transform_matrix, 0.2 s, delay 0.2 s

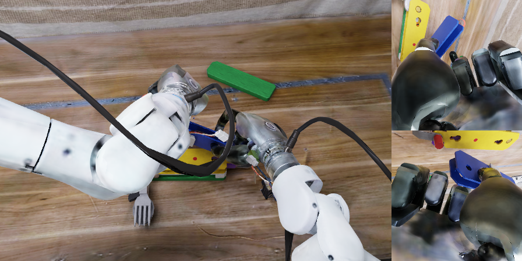R 502 -71 158, 39 57 -72, -88 46 -11, 19, tips -8 -144 243, -8 -172 243, 5 -144 145, 30 -140 147, 46 -147 132. L 522 11 217, 32 39 -86, 88 -45 13, 30, tips -47 145 234, -45 184 232, -22 150 141, 1 149 140, 15 160 128. Camera 29 42 881, 57 -9 -82, -15 -99 0
right matrix: -0.274 -0.879 0.390 0.502 -0.676 0.465 0.572 -0.071 -0.684 -0.107 -0.722 0.158; gripper: 0.019; thumb: -0.008 -0.144 0.243; index: -0.008 -0.172 0.243; middle: 0.005 -0.144 0.145; ring: 0.030 -0.140 0.147; little: 0.046 -0.147 0.132
left matrix: 0.339 0.885 0.319 0.522 0.806 -0.448 0.387 0.011 0.486 0.126 -0.865 0.217; gripper: 0.030; thumb: -0.047 0.145 0.234; index: -0.045 0.184 0.232; middle: -0.022 0.150 0.141; ring: 0.001 0.149 0.140; little: 0.015 0.160 0.128

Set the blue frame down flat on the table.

right matrix: -0.262 -0.882 0.392 0.501 -0.673 0.459 0.581 -0.054 -0.692 -0.112 -0.713 0.162; gripper: 0.000; index: -0.008 -0.171 0.243
left gripper: 0.032; thumb: -0.046 0.145 0.233; index: -0.045 0.183 0.232
